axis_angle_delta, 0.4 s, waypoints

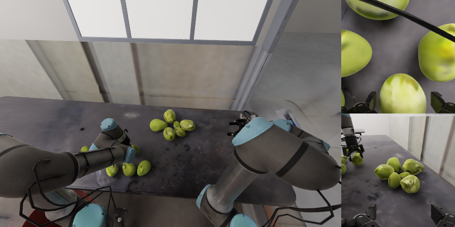R 531 -352 191, 29 83 -47, 95 -32 1, 87. L 418 265 44, 9 -22 -97, 79 61 -6, 88. Camera -102 -17 949, 70 4 -71, 6 -100 1

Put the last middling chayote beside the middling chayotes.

right position: 0.0 0.0 0.0
left position: 0.7 -1.1 4.4; rotation: 0.03 0.18 0.98 6.8; gripper: 8.7
